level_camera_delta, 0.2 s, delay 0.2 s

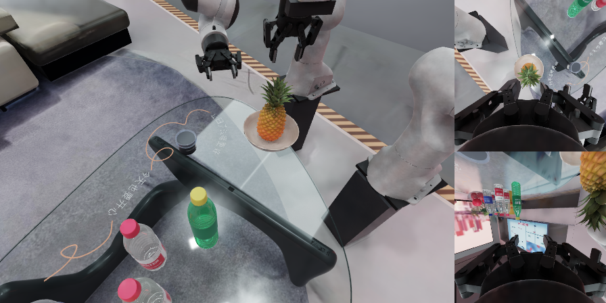R -14 416 595, 15 0 -99, 99 0 15, 58. L 150 354 587, -1 100 -1, -99 -2 -14, 55. Camera 666, 0 79 61, 100 0 0

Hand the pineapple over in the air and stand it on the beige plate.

R500500500500500500499 L501499499500500498501
